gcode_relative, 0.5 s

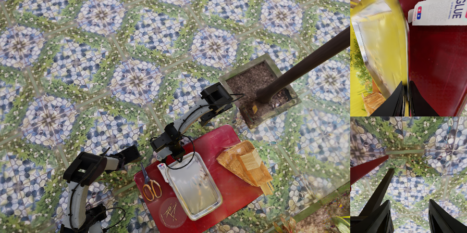R 190 -484 116, -1 1 -100, -4 -100 -1, 49. L 160 -22 105, 70 -8 -71, -71 -12 -69, 8. Camera 141 -37 1116, -19 10 -98, 47 88 0

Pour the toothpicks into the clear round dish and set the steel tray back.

T1 G91 G1 X0.0 Y0.0 Z0.0 A0.0 B0.0 C0.0 S49.0
T2 G91 G1 X2.3 Y12.8 Z-12.9 A4.1 B-1.3 C-0.2 S0.0
